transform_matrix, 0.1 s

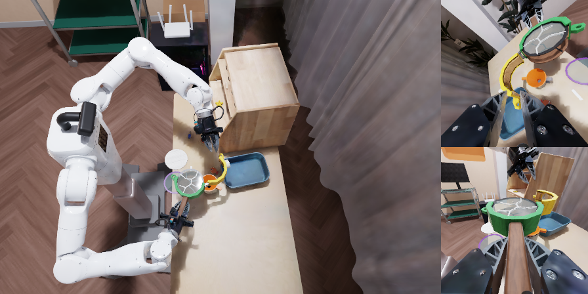R 352 -221 191, 30 88 -37, 94 -33 -1, 24. L 502 5 273, 16 -73 -67, -77 33 -54, 21. Camera 472 -586 1431, 5 46 -89, 100 -9 1
right matrix: 0.128 0.945 0.302 0.352 0.347 -0.328 0.879 -0.221 0.929 -0.008 -0.369 0.191; gripper: 0.024
left matrix: -0.617 -0.771 0.156 0.502 -0.600 0.333 -0.727 0.005 0.509 -0.542 -0.668 0.273; gripper: 0.021

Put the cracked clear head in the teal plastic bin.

right matrix: 0.126 0.945 0.302 0.352 0.347 -0.327 0.879 -0.221 0.929 -0.005 -0.369 0.191; gripper: 0.000
left matrix: -0.760 -0.629 0.163 0.476 -0.461 0.346 -0.817 0.002 0.458 -0.696 -0.553 0.263; gripper: 0.022
